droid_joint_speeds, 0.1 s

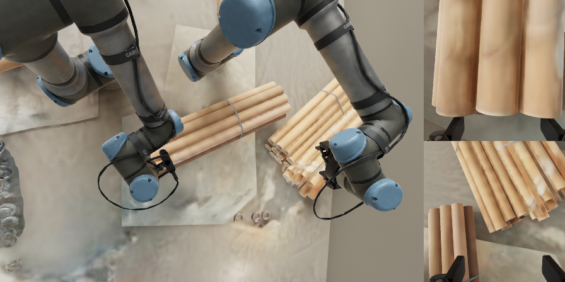R joints -250 -87 -82 -94 109 -69, -477 -351 425, 0 -37 -93, -100 0 0, 88. L joints 109 -81 -134 -54 100 277, -369 181 101, 4 -19 -98, -98 -20 0, 88. Camera -180 260 1061, -18 -34 -92, -22 -90 38

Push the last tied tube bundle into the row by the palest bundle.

[0.00, 0.00, 0.00, 0.00, 0.00, 0.00, 0.00, 0.10, -0.01, 0.00, 0.02, 0.02, 0.06, 0.00]
